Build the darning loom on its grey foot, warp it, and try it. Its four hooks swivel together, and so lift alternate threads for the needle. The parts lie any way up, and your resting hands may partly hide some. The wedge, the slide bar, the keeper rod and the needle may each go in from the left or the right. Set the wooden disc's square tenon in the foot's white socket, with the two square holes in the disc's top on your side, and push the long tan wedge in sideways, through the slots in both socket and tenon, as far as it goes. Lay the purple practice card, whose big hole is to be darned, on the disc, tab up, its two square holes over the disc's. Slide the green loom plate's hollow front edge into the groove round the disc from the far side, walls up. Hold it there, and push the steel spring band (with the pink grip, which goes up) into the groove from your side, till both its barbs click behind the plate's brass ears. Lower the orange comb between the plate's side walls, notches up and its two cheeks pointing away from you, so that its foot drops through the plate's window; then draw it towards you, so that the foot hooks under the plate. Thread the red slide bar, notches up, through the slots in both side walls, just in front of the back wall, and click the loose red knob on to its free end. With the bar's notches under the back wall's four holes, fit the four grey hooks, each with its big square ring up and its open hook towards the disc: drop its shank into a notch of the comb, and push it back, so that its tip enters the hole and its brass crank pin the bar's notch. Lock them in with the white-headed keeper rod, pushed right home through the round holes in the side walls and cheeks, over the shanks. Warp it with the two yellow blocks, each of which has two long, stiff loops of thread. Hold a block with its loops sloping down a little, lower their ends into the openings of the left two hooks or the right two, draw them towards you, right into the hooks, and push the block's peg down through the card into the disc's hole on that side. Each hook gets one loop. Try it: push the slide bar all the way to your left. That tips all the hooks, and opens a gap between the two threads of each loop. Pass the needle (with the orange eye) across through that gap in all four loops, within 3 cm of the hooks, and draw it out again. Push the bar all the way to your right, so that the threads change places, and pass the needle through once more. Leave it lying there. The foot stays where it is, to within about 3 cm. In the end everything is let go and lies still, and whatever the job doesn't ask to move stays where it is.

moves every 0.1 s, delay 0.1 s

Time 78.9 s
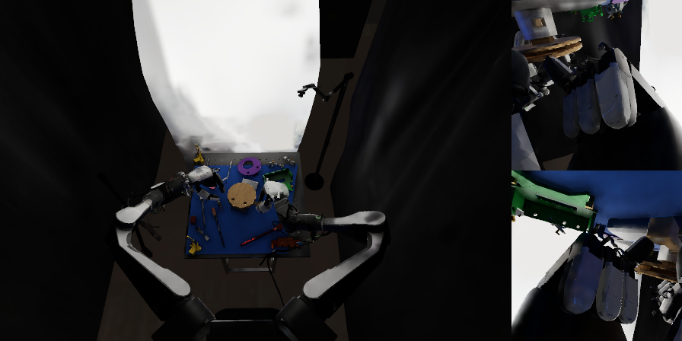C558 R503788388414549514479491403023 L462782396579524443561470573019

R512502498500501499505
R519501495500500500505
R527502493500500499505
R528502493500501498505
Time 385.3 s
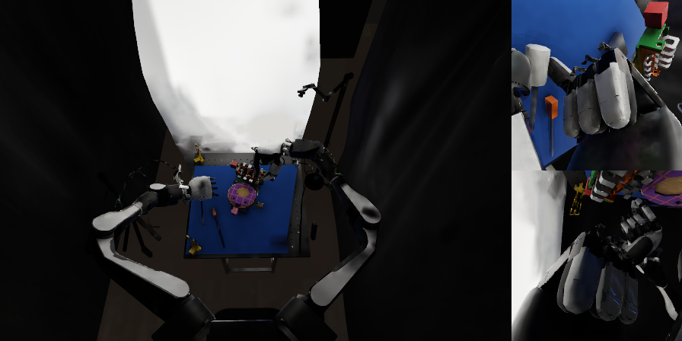C558 R504754403436544437569495427026 L441791404502600498599499515017

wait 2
R501500491500498498500 L499493503503493496490
R501500482500496496500 L498486506505487492490
R497489479501495494500 L496486509504485492490
R493476482501495493500 L495488512504485492490
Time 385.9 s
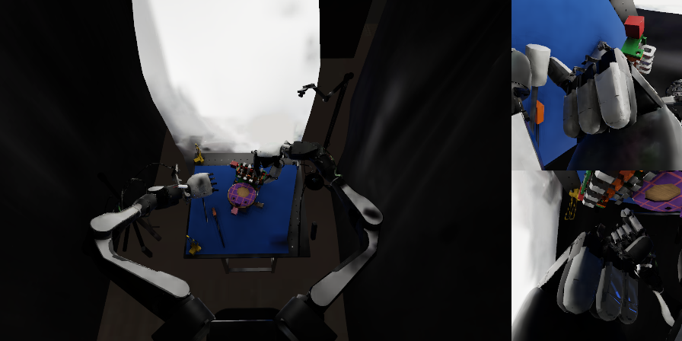C558 R504755398441547434570489430026 L441786407511599505595488528017

R494480491502497497500 L496489516505484492490
R496490497503498500500 L496491518505485492490
L497493520504485491490
L498494522504485491490
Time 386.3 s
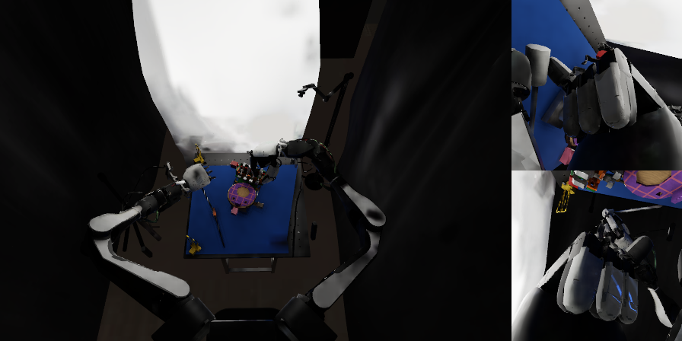C558 R502749396444549433572489431026 L438781415520596517584474547017

L500495523505485491490
L501495524505486491490
L502496524505486490490
L503495524506486491490
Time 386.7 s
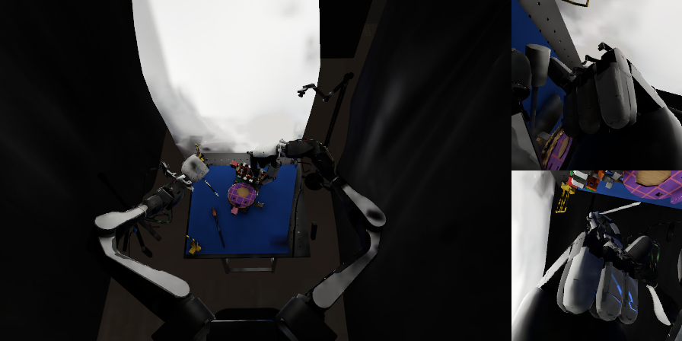C558 R502749396444549433572489431026 L436778425526592529568461562017

L505498514503492494490
L507498512503493494490
L504497514504491494490
L504497514504492493490
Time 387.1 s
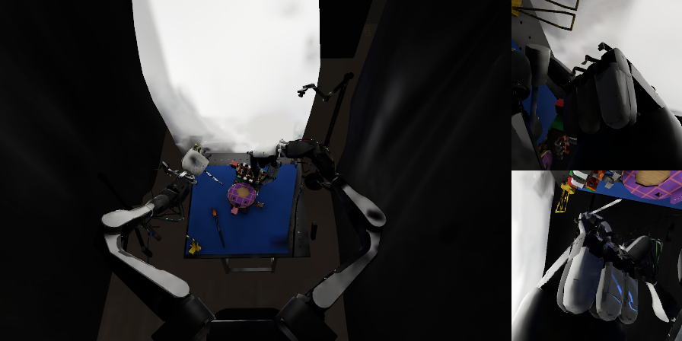C558 R502749396444549433572489432026 L435777431528588538555453569017

L506498512504492494490
L506498510504492495490
L507499508503493494490
L507499507503494495490
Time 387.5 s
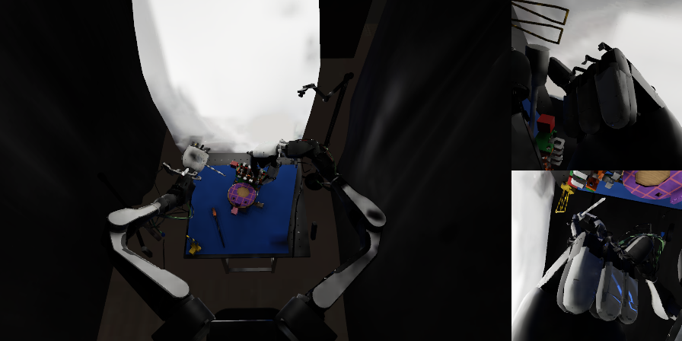C558 R502749396444549433572489431026 L436776435530584545543446572017

L508499506504492495490
L510499505505490494490
L512500503504491493490
L510501501502496496490
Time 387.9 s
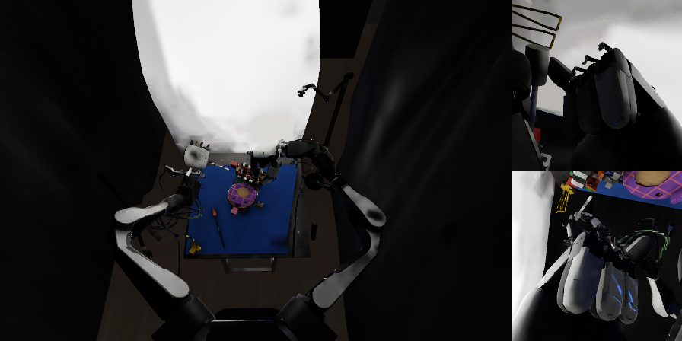C558 R502749396444549433572489431026 L437775437529580553529440574017

L507500500
L503500500
hold
hold
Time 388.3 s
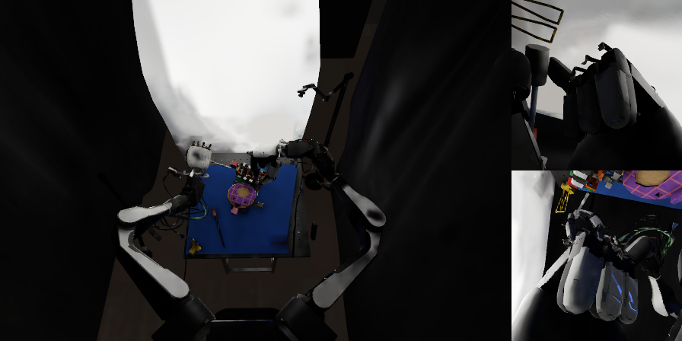C558 R502749396444549433572489431026 L439775437529579554528439574017

hold
L504500500
L506500499502500500490
L507501499
L508501498
L508501498
